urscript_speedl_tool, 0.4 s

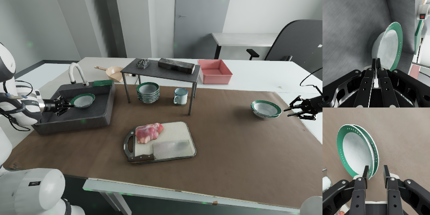R 691 532 562, -34 82 46, 49 57 -66, 30. L -598 566 695, 42 59 69, 31 -81 50, 5. Camera 623, -1 65 76, 100 2 0

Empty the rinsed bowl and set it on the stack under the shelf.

speedl(in_tool([0.001, -0.001, -0.001, 0.00, 0.00, 0.00]), a=5) # right
rq_move(167) # right
speedl(in_tool([-0.017, 0.056, -0.078, 0.38, -0.07, 0.07]), a=5) # left
rq_move(255) # left
